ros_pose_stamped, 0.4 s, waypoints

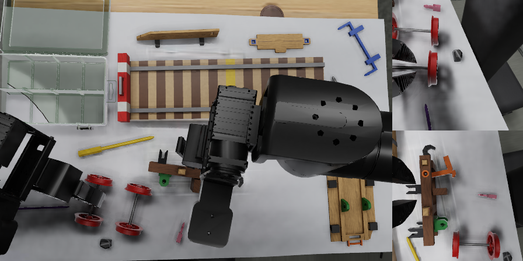R 279 -71 100, -16 1 -99, 19 98 -2, 22. L 212 129 29, -38 -40 -83, 21 84 -50, 12. Camera 295 -1 699, 7 -10 -99, -1 -100 9
right_pose: {position: {x: 0.2791, y: -0.0706, z: 0.0997}, orientation: {x: -0.098, y: -0.992, z: 0.003, w: 0.082}}
right_gripper: {position: 0.0225}
left_pose: {position: {x: 0.2119, y: 0.1290, z: 0.0291}, orientation: {x: -0.155, y: -0.945, z: 0.239, w: 0.163}}
left_gripper: {position: 0.0122}

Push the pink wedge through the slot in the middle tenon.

right_pose: {position: {x: 0.1942, y: -0.0486, z: 0.0772}, orientation: {x: -0.134, y: -0.973, z: -0.019, w: 0.189}}
right_gripper: {position: 0.0232}
left_pose: {position: {x: 0.2219, y: 0.1393, z: 0.0514}, orientation: {x: -0.156, y: -0.945, z: 0.241, w: 0.159}}
left_gripper: {position: 0.0151}
